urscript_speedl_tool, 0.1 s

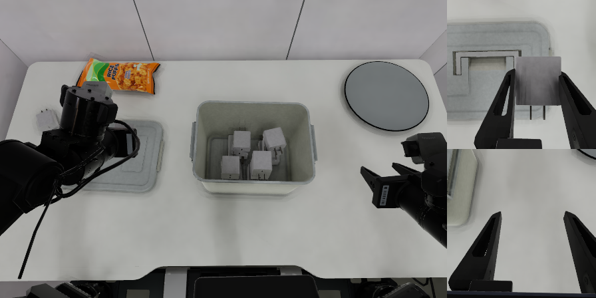R 295 497 165, -7 70 71, 100 0 9, 60. L -205 509 247, 5 78 63, 100 -1 -6, 40. Camera 673, 0 92 38, 100 0 0

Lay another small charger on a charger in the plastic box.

speedl(in_tool([0.000, 0.000, 0.000, 0.00, 0.00, 0.00]), a=5) # right
rq_move(94) # right
speedl(in_tool([0.071, 0.277, -0.016, -0.18, -0.02, 0.25]), a=5) # left
rq_move(192) # left
